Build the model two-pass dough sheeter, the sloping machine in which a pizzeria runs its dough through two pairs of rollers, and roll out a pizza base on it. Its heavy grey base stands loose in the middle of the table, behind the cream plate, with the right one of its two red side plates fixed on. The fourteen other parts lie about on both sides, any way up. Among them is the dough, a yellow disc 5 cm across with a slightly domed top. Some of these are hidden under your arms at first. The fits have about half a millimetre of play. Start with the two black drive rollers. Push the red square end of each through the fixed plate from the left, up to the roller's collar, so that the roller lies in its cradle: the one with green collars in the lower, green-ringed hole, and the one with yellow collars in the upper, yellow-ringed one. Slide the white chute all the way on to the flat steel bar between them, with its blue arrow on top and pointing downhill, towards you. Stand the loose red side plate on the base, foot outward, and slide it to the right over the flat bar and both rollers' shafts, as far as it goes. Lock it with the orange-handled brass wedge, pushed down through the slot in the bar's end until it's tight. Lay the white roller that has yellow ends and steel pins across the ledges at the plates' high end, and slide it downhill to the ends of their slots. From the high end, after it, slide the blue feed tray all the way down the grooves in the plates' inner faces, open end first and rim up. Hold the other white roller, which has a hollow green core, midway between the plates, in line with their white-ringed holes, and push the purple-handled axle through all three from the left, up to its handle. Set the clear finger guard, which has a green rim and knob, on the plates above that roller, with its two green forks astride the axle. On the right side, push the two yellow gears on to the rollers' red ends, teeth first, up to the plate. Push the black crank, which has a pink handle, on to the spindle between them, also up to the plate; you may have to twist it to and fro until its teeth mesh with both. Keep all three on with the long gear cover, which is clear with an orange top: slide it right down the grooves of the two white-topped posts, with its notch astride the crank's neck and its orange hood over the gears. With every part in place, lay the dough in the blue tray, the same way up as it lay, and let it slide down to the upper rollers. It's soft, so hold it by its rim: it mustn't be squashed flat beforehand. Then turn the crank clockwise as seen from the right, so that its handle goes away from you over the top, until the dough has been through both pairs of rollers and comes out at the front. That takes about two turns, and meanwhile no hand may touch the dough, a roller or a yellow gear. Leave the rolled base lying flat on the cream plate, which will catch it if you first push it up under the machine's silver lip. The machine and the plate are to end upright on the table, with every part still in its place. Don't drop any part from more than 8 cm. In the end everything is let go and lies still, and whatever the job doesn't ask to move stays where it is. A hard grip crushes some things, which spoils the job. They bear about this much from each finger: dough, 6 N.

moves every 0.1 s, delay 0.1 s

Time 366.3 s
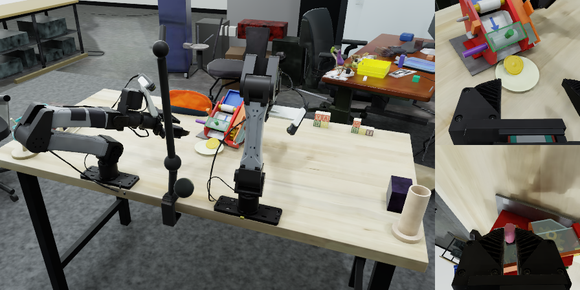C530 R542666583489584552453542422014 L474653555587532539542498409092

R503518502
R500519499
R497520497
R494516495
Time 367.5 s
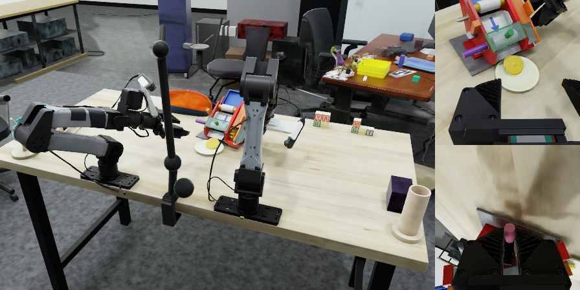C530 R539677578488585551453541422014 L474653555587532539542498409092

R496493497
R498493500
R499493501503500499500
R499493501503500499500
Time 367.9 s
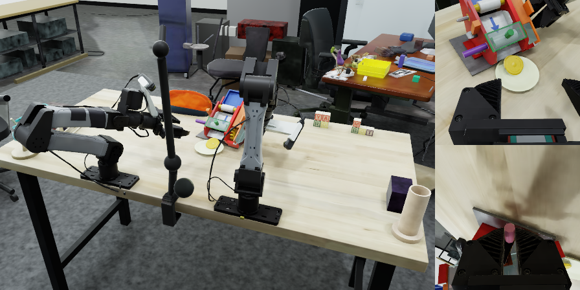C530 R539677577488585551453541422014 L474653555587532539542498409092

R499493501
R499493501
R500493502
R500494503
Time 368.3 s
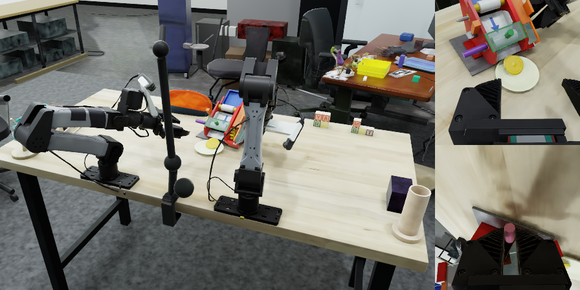C530 R538677577488585552453541422014 L474653555587532539542498409092

R500494503
R500494503
R500494503
R500495503
R500495503
R500495503
R500495503
R500495503
R500495503
R499493502 L505500502496498502477
R499491501 L510500503492496503477
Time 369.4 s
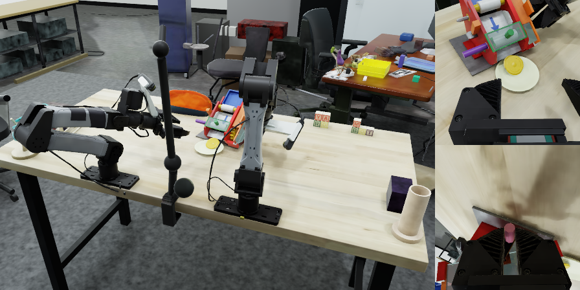C530 R539677577489585552453542422014 L474654555586532539542497409082

R499491501502499500523 L515502506487492505486
R499491501502499500523 L517501509485488506500
R499499500500499500513 L520508512482481510500
R499515496495499501500 L522512515480477513500
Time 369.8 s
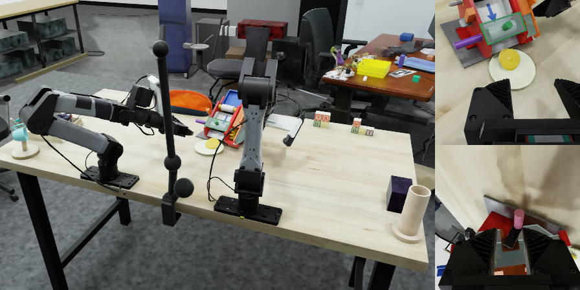C530 R539669578489581558454548425037 L480657554580548537548488413068

R502514488493500501500 L523515519482472516500
R505509481491501501500 L523514522486469517500
R506495473492500500500 L523511521493469515500
R508478471495500499500 L522508522498470513500
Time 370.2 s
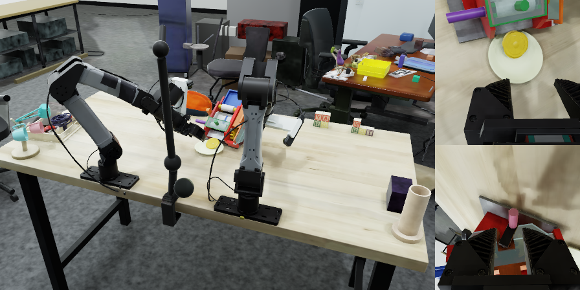C530 R538670573488584553453542423037 L488667557554574541570488429068

R520467474 L520509523502475510500
R530467478 L518511524505479507500
R536475484 L512510521505486503500
R534483487498497499500 L508510519504491501500
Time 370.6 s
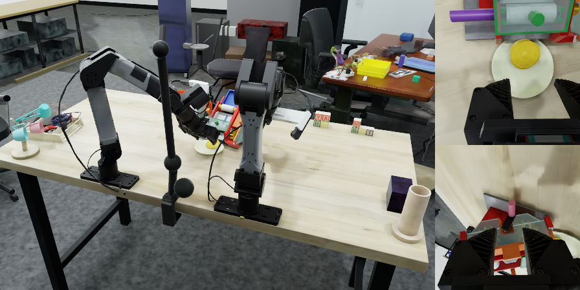C530 R547657565491584553450543424037 L494673562535579550583498445068

R526490490498496499540 L505503513503495499500
R521494492499495500540 L504499509502497499500
R512501494498495500536 L502496507502497499500
R505505496497496501517 L502496507502497499500
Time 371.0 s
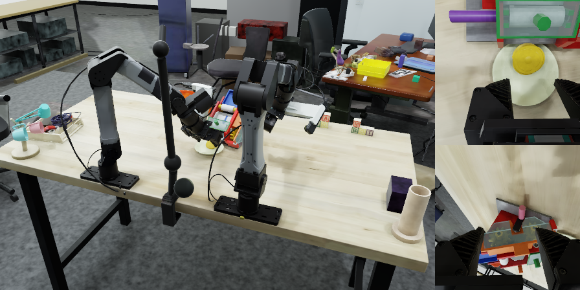C530 R555652563492583555452545425085 L495674563534578552584499446068

R500508498496497501508 L502496507502498499500
R501509498496498501500 L503496507
R501509498496499501500 L502497505
R501510497496499501500 L501498503
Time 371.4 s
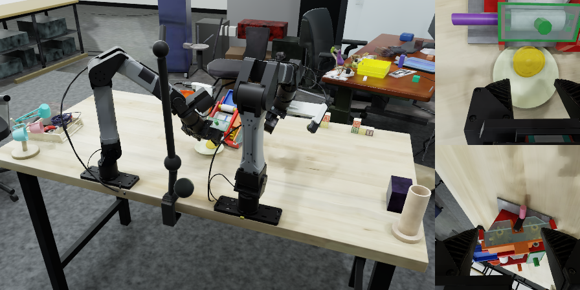C530 R555652563491583555453545424093 L495674565534577553585498447068

R502509498496499501500
R502509499497499501500
R501507500
R500503500
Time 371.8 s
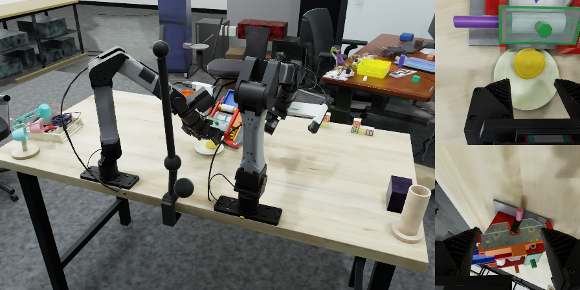C530 R555654562490585552454542422093 L495674565534577554585499448068

hold
hold
L503506505
L506510509
L504512509
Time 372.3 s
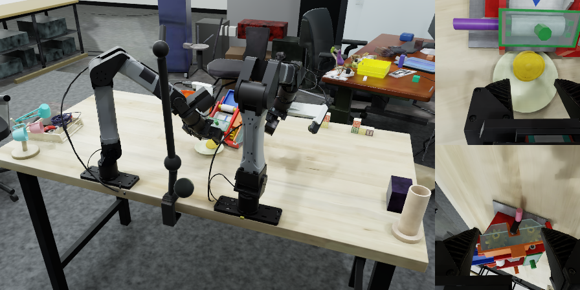C530 R555654562489585552454542422093 L496674567534576555586498449068

L504512506
L505509504
L505509503
L504509501
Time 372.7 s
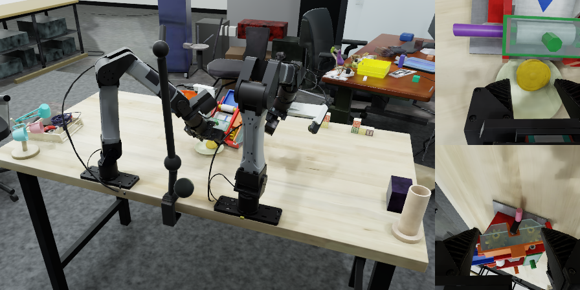C530 R555654562489585552454542422093 L497678570533576556587499450068

L505508501498502501500
L504507499498502501500
L504506500
L504506500499503500500
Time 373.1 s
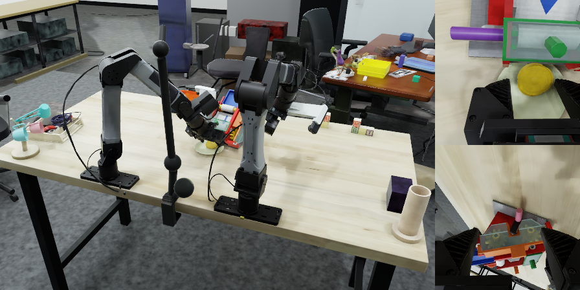C530 R555654562489585552454542422093 L498679572533576556587499451068

L504505499499503500500
L502505496498503501500
L501504495498503501500
L501503496498503501500
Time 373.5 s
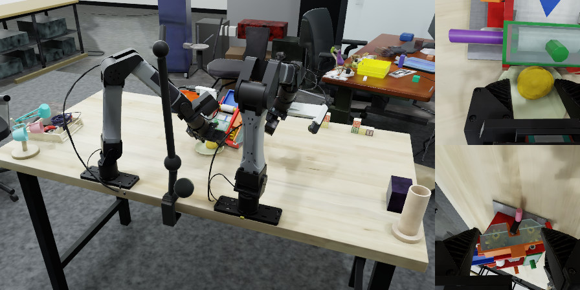C530 R555654562489585552454542422093 L499680572533576556587498451068

L501503496498503501500
L501503496498503501500
L501503496
L500502497
L500502498
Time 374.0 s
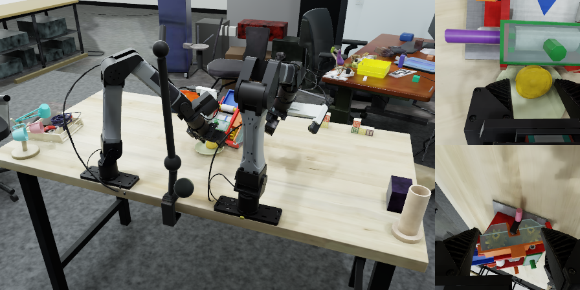C530 R555654562489585552454542422093 L499680572534577554586498449068

hold
hold
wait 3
L500500500501500500491
L500500500501500500491
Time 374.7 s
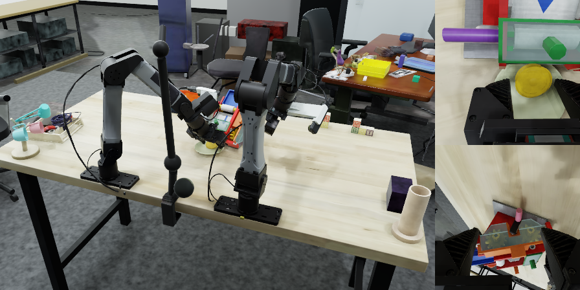C530 R555654562489585552454542422093 L499681571534577554586498448064

L499500500500500500495
hold
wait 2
L500500500500500500493
L499500500500500500493
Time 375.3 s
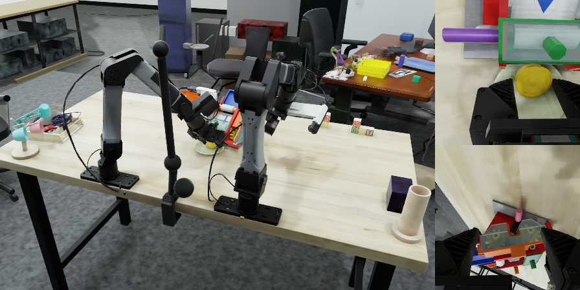C530 R555654562489585552454542422093 L499681571534577554586498448056

hold
hold
hold
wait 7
L499497498495500503500
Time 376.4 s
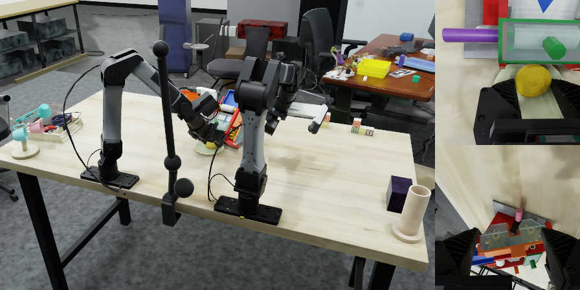C530 R555654562489585552454542422093 L499681571534577554586498448053

L497494497490500506500
L502492497488500505500
L509491497487500502500
L507500494486500504500
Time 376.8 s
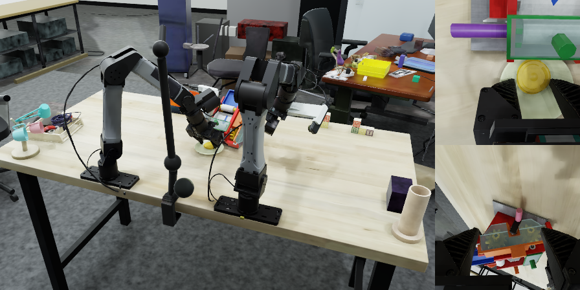C530 R555654562489585552454542422093 L496679570526586545586501448053

L504505492485500505500
L505507492486500504500
L506506493487499503500
L506507494487499503500
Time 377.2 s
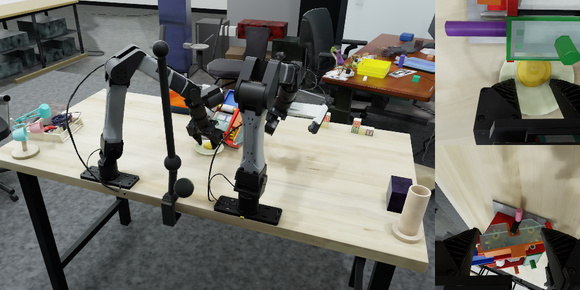C530 R555654562489585552454542422093 L494681568518593532585502448053

L506506495490499502500
L506503497493499500500
L506501497496500499500
L506500499
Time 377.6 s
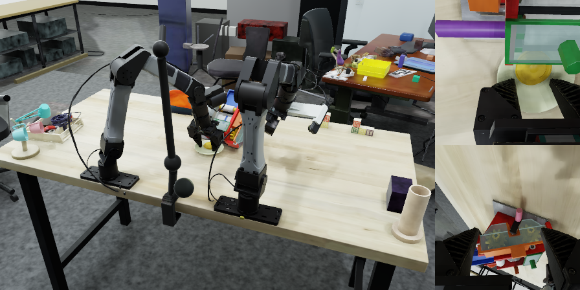C530 R555654562489585552454542422093 L494683567515596525585500448053

L505500499
L505500500
L503500500
hold
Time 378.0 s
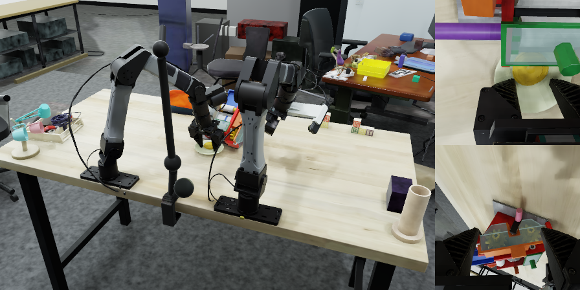C530 R555654562489585552454542422093 L495683567516596524585499448053

hold
hold
hold
L500500500500499500513
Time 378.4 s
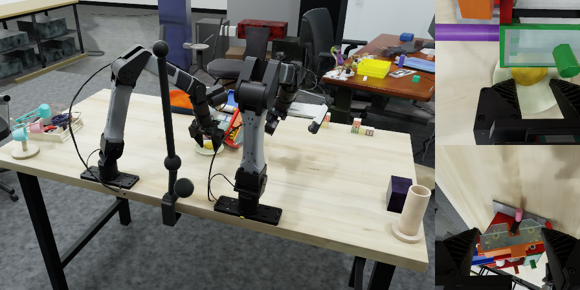C530 R555654562489585552454542422093 L495683566516596523585498448053

L500500500500499500512
L500500500500499500507
hold
hold
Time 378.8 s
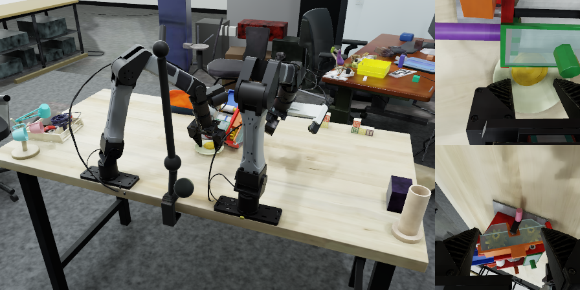C530 R555654562489585552454542422093 L495683566516596523586498449065

hold
L500487496501501500500
L501473492502502498500
L495464492503504492500
L491457492505506485500
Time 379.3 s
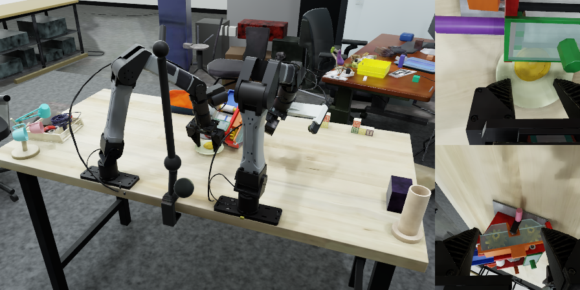C530 R555654562489585552454542422093 L494680565515596522586499449065

L481458489509511477500
L474467485511516474500
L467475483515520475500
L469477480519522475500
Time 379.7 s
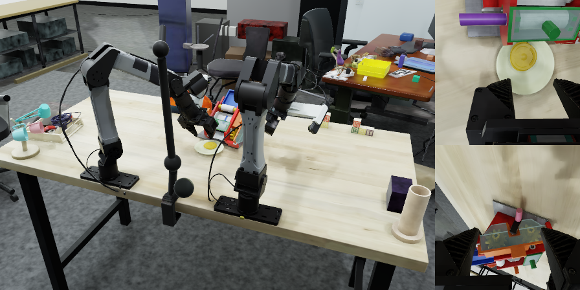C530 R555654562489585552454542422093 L489666564546583532577480440065

L471479479523523478524
L472481479526523480524
L476485480526521484516
L479489481526519487505
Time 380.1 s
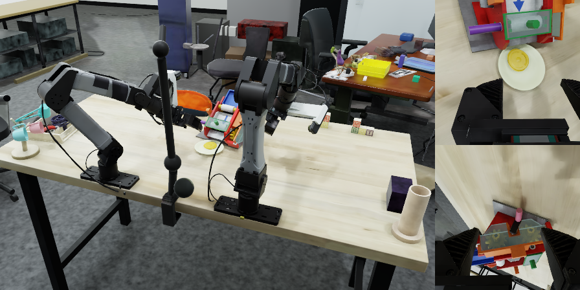C530 R555654562489585552454542422093 L479656561572555542560479423090

L485493482524516491500
L488495483522514493500
L492497485518512495500
L493501488515510497500
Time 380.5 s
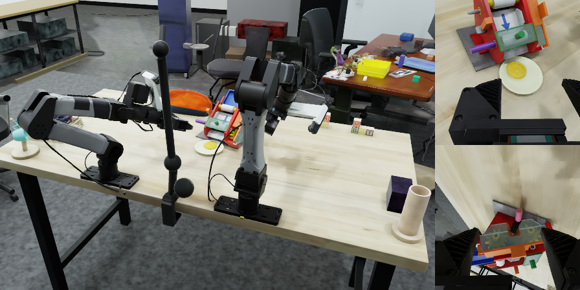C530 R555654562489585552454542422093 L474651559583535544550492414092

L497504490510508499500
L499505491506506500500
L501506493504505501500
L500506494503504501500
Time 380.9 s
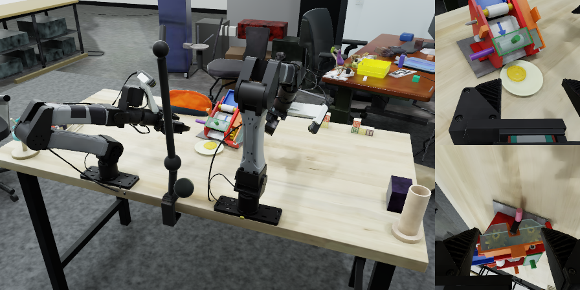C530 R555654562489585552454542422093 L474650558585531543546497411092

L500507495502503501500
L500507495502502500500
L500505496
L500502497
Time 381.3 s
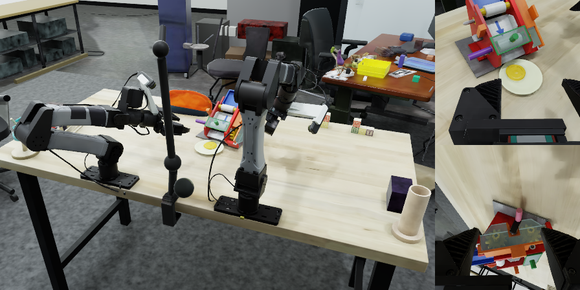C530 R555654562489585552454542422093 L473652557585531542545498411092

hold
hold
hold
hold
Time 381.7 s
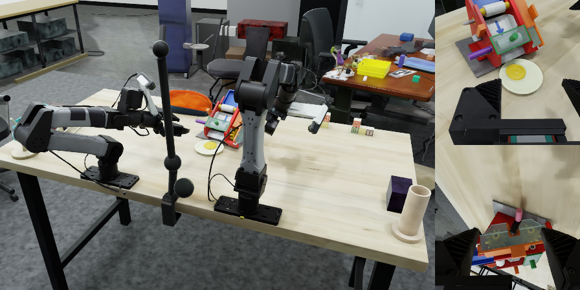C530 R555654562489585552454542422093 L473652557585530542544499410092

hold
hold
hold
hold
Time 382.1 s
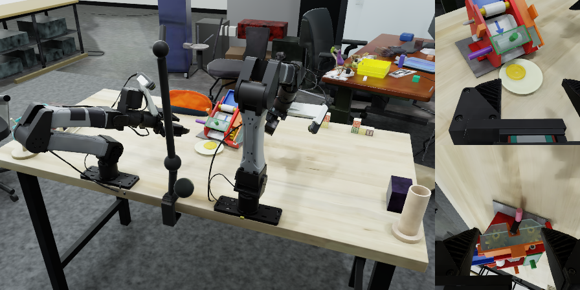C530 R555654562489585552454542422093 L473652557586530542544499410092

hold
hold
hold
hold
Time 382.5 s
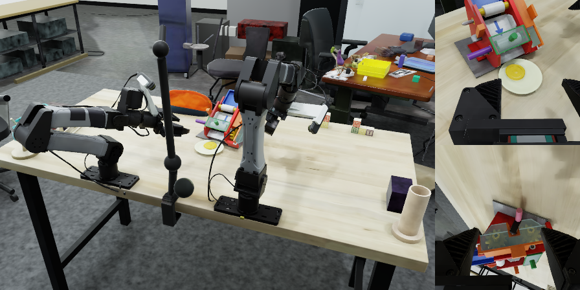C530 R555654562489585552454542422093 L473652556586530542544499410092

hold
hold
hold
hold
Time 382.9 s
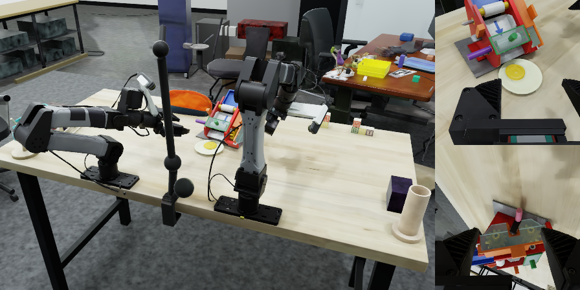C530 R555654562489585552454542422093 L473652556586530542544499410092

done
